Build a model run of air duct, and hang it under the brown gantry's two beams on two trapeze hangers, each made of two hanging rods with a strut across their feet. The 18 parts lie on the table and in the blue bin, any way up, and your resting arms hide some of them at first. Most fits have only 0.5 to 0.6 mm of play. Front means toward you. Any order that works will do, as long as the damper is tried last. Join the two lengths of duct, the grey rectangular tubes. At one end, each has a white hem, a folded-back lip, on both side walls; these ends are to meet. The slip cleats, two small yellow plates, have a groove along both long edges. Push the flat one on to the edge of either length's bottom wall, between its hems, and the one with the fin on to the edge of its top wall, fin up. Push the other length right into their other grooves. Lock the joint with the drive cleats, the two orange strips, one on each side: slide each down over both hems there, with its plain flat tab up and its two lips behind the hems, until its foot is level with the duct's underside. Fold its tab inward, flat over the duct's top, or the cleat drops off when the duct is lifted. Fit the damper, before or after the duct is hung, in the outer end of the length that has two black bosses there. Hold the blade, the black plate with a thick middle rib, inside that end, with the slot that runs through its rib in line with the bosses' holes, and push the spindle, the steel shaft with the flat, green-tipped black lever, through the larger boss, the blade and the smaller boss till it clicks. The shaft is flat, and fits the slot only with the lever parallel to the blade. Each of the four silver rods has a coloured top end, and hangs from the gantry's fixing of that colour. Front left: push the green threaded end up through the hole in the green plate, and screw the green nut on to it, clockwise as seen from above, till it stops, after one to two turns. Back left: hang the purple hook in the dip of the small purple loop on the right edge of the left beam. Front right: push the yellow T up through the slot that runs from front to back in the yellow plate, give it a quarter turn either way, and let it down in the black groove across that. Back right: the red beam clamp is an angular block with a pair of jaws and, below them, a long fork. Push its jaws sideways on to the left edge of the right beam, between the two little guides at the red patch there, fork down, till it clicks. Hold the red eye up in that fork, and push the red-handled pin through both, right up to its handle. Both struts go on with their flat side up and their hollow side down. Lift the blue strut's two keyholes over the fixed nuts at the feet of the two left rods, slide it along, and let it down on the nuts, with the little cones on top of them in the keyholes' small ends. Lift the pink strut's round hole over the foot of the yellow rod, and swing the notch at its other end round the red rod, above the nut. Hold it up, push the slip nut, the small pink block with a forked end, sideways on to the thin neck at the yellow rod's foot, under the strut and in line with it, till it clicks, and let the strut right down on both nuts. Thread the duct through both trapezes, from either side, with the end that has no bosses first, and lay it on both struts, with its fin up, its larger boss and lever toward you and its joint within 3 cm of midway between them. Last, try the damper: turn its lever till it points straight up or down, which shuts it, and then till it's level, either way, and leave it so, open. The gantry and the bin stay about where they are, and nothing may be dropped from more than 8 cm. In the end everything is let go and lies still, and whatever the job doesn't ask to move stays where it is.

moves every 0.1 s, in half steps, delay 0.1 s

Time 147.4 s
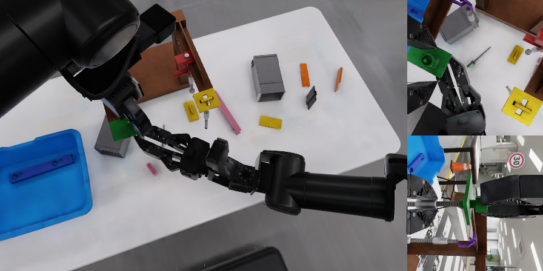C571 R459657303409500541541500591013e589622255 L462637301501600498576498434048e433554242

L492494510504494501460
L497498503501500503460
L499500502500500500463
L502500501500500500479
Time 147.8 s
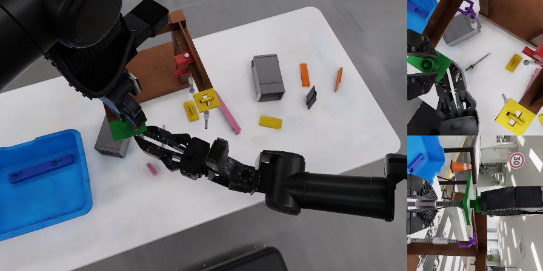C571 R459658303409500541541500591013e589622255 L461636303500600500579500439022e434551242

L502500501500500500479
L502500501500500500479
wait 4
L500500500500516500490
L500500500500532500490
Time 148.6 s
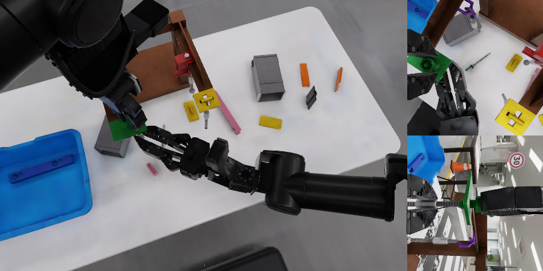C571 R459658304409500541541500591013e589622255 L461636303501600500578500437022e434550242

L500500500502540501490
L500500500502540501490e492460485
L500500500501538503490e494464485
L500500500501538503490
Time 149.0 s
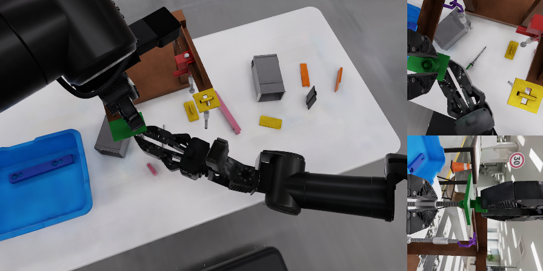C571 R459658304409500541541500591013e589622255 L461636303501600500559500419022e432544239

L500500500500538500490
L500500500500538500490
L500500500502538501490
L500500500502538501490
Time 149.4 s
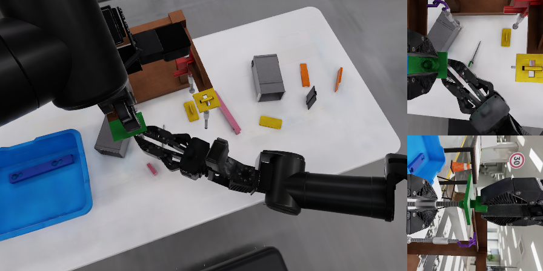C571 R459658304409500541541500591013e589622255 L461636303500600500534500406022e430540237

L500502500500538500490e478502489
L500502500500538500490e478506489
L502504501501536498490
L500504500501536498490
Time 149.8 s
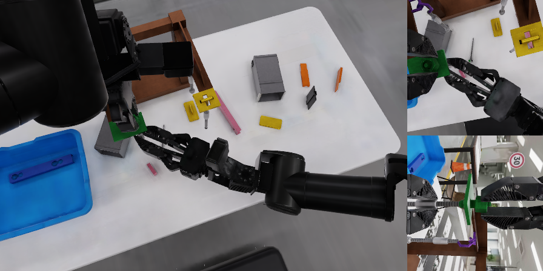C571 R459658304409500541541500591013e589622255 L461636303500600500506500400022e426540235

L500500500502536501490
L499498502502538501490
L500498500500538500490
L501500503501536498490
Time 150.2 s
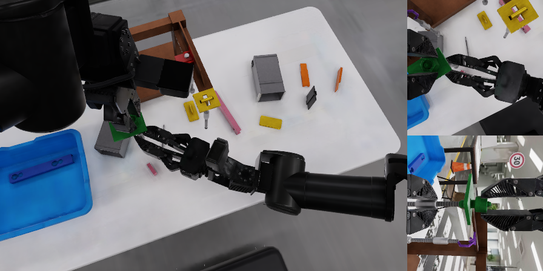C571 R459658304409500541541500591013e589622255 L461636303500600500478500403022e424540233

L499500502501536498490
L499502502500536500490
L499504502500534500490
L501504503501534498490e489522501
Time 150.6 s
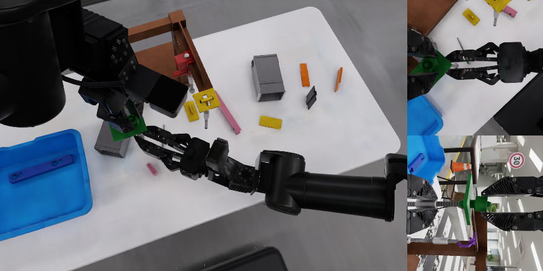C571 R459658303409500541541500591013e589622255 L461636303500600500452500412022e422541232

L501504503501536498490e489524501
L501504503501536498490
L501502503501536498490
L501502503500536500490
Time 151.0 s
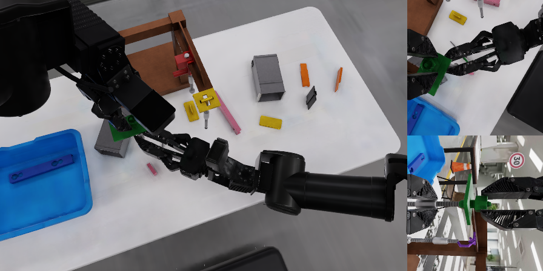C571 R459658303409500541541500591013e589622255 L461636303500600500429500429022e421544233

L499502502500536500490
L499502502501536498490
L501502503501534498490
L501504503500534500490
